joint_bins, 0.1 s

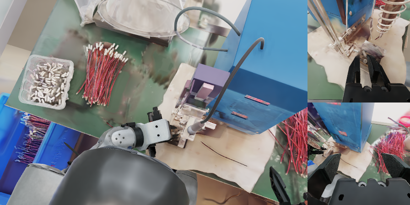R joints 26 -39 -71 -44 33 71 69, 160 -278 183, 73 34 -59, 35 -93 -10, 82. L joints 8 13 -32 -33 20 39 -37, 179 -40 29, 41 -74 -54, -87 -49 0, 14. Camera 100 -7 712, 20 6 -98, 30 -95 0

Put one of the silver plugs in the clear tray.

128 128 128 128 128 128 128 255 128 128 128 130 128 126 129 43
